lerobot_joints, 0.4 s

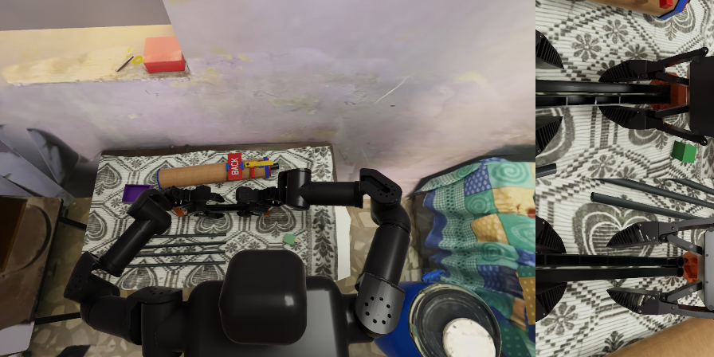R joints -81 -30 104 -107 -63 34 11, 369 89 40, 2 63 -78, 100 -3 0, 30. L joints -20 60 -35 -113 13 24 -63, 372 165 44, -2 -64 -77, -100 3 0, 50. Camera 72 -13 1153, 35 -1 -94, -4 -100 -1
{"right_j1.pos": -80.6, "right_j2.pos": -30.2, "right_j3.pos": 104.2, "right_j4.pos": -106.5, "right_j5.pos": -63.4, "right_j6.pos": 34.2, "right_j7.pos": 10.6, "right_grip.pos": 31, "left_j1.pos": -19.7, "left_j2.pos": 60.0, "left_j3.pos": -35.1, "left_j4.pos": -112.9, "left_j5.pos": 12.7, "left_j6.pos": 24.1, "left_j7.pos": -62.7, "left_grip.pos": 53}

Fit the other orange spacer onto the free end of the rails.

{"right_j1.pos": -80.6, "right_j2.pos": -30.2, "right_j3.pos": 104.0, "right_j4.pos": -106.6, "right_j5.pos": -63.3, "right_j6.pos": 33.8, "right_j7.pos": 10.6, "right_grip.pos": 11, "left_j1.pos": -18.2, "left_j2.pos": 66.5, "left_j3.pos": -30.1, "left_j4.pos": -115.5, "left_j5.pos": 18.9, "left_j6.pos": 23.9, "left_j7.pos": -63.5, "left_grip.pos": 53}
